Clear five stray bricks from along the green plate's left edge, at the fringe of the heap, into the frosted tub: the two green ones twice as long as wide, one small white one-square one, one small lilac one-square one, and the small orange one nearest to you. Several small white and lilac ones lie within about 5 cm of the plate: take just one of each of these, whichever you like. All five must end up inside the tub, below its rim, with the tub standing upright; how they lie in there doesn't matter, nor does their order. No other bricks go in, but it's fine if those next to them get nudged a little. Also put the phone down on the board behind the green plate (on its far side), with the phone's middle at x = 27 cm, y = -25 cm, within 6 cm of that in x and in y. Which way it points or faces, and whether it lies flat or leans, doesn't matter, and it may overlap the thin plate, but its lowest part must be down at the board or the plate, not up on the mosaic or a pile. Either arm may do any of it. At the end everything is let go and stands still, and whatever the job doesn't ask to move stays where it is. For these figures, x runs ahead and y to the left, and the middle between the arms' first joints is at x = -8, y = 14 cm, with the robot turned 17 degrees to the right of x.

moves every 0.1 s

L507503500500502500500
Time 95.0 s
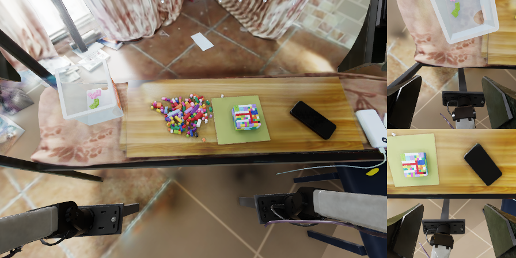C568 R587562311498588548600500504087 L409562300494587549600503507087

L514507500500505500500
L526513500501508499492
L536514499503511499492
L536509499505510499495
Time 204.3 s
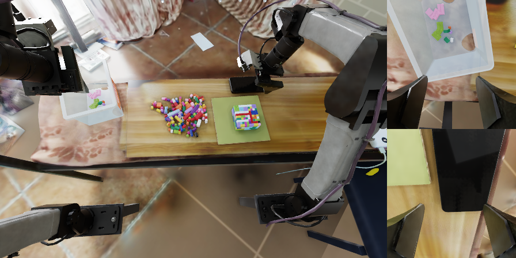C568 R571631350481598499495499600084 L419596316493585552599500514070

R515476474507496502500
R516471474508497502500
R519468477509498502500
R518469477508498502500
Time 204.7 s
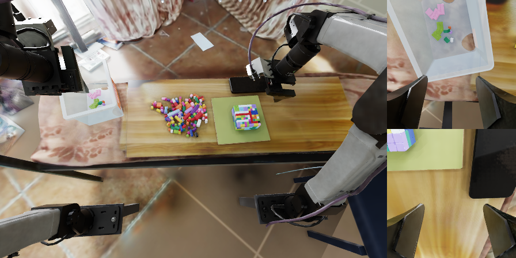C568 R577626338481598500493499600084 L419596316493585552599500514070

R517467475507497502500
R516465471506497502500
R513469473505497502500
R509473475503497502500
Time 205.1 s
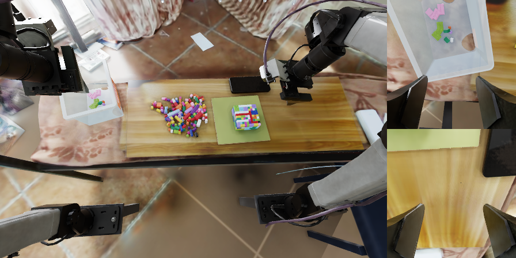C568 R583618331481598505493494600084 L419596316493585552599500514070

R504485485502497502500
R500495492501497503500
R499500496500498503500
R499500499501498503500
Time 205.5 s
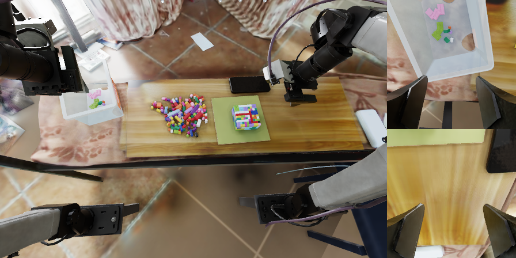C568 R584617329481598505492494600084 L419596316493585552599500514070

R499502501501498502500
R499504503501498502500
R499504503501498502500
R499504503501498502500
R499503503501498502500
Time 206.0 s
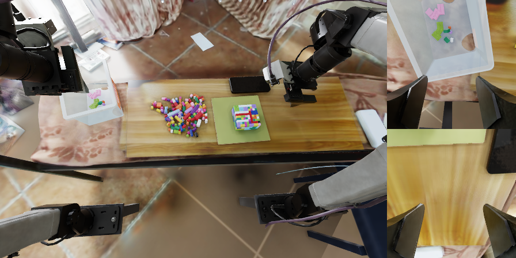C568 R584617329481598504492494600084 L419596316493585552599500514070

R499502503502499502500
R499502503502499502500
R499502503502499502500
R499502502501499502500
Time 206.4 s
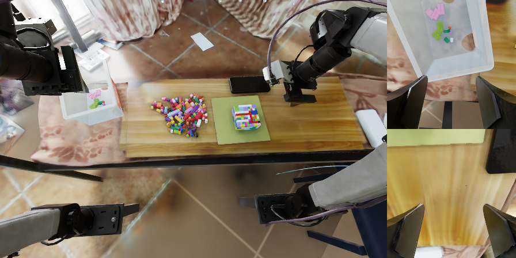C568 R584618329481598504492494599084 L419596316493585552599500514070

R499502502
R499502501
R499502501
R499501501
R499501501
R499501501
R499501501
R499501501
R499501501
hold
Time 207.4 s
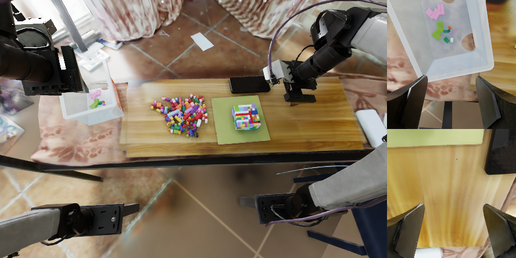C568 R584618330480598505491493599084 L419596316493585552599500514070

hold
hold
hold
hold
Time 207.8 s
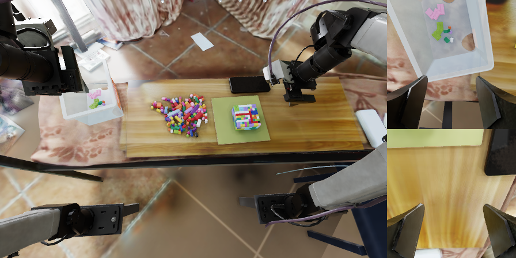C568 R584618330479598505491493599084 L419596316493585552599500514070

hold
hold
hold
hold
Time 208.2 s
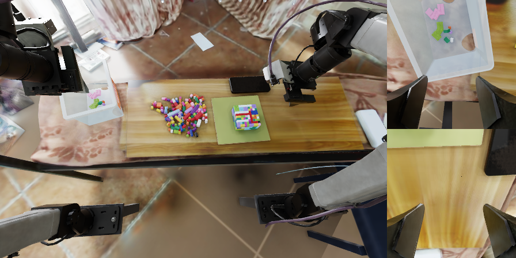C568 R584618330479598505491493599084 L419596316493585552599500514070

hold
hold
hold
hold
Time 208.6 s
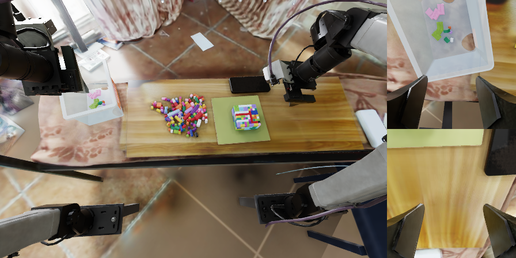C568 R584618330479598505491493599084 L419596316493585552599500514070

hold
hold
hold
hold
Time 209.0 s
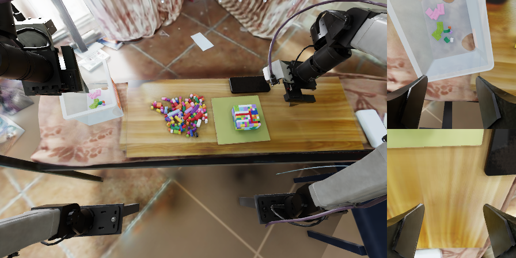C568 R584618330479598505491493599084 L419596316493585552599500514070

done
